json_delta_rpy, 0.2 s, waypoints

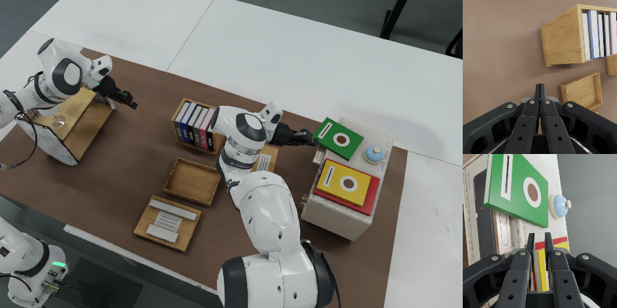R 635 -367 272, 38 -81 -44, -14 -52 84, 13. L 591 290 201, 21 -50 -84, -14 -87 48, 1. Camera 5 -341 1189, 46 19 -87, 38 -93 0

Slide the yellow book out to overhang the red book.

{"right": {"position": {"x": -27.9, "y": -37.3, "z": 41.6}, "rotation": {"roll": 18.8, "pitch": -2.0, "yaw": -9.3}, "grip": 0.10}, "left": {"position": {"x": 0.0, "y": -0.1, "z": 0.1}}}
